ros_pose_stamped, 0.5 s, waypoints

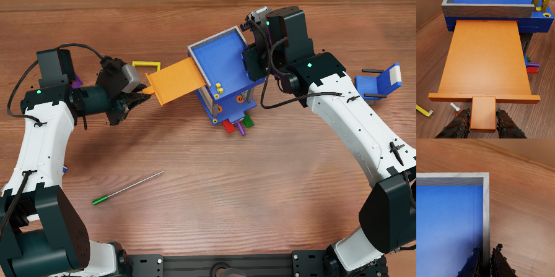R 458 -64 215, 64 30 -70, 42 -91 0, 5. L 370 176 200, 38 -78 -49, -90 -43 -1, 18. Camera 18 46 899, 33 -1 -95, -3 -100 0
right_pose: {position: {x: 0.4580, y: -0.0639, z: 0.2154}, orientation: {x: -0.901, y: -0.201, z: -0.376, w: 0.082}}
right_gripper: {position: 0.0050}
left_pose: {position: {x: 0.3699, y: 0.1764, z: 0.2001}, orientation: {x: 0.729, y: -0.464, z: 0.428, w: 0.266}}
left_gripper: {position: 0.0180}

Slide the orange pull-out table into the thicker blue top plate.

right_pose: {position: {x: 0.4581, y: -0.0633, z: 0.2151}, orientation: {x: -0.902, y: -0.202, z: -0.372, w: 0.088}}
right_gripper: {position: 0.0000}
left_pose: {position: {x: 0.3747, y: 0.1675, z: 0.1996}, orientation: {x: 0.728, y: -0.464, z: 0.427, w: 0.269}}
left_gripper: {position: 0.0153}
